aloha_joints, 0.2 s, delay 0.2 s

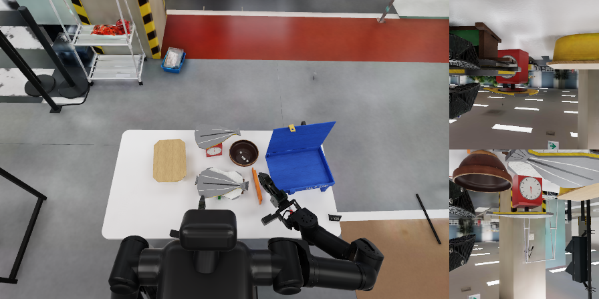R joints 12 -75 33 -117 37 9 -33, 439 -229 204, 84 54 -2, 1 2 100, 25. L joints 19 16 -51 -99 99 -47 -25, 362 45 92, 99 -11 1, -1 0 100, 20. Camera -88 -32 1374, 49 -2 -87, 0 -100 2
[0.331, 0.275, -0.898, -1.736, 1.724, -0.814, -0.435, 0.21, 0.206, -1.304, 0.581, -2.039, 0.649, 0.152, -0.584, 0.27]

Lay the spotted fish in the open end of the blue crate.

[0.383, 0.513, -0.854, -1.876, 1.826, -0.675, -0.469, 0.22, 0.086, -1.092, 0.644, -2.026, 0.768, 0.211, -0.425, 0.28]
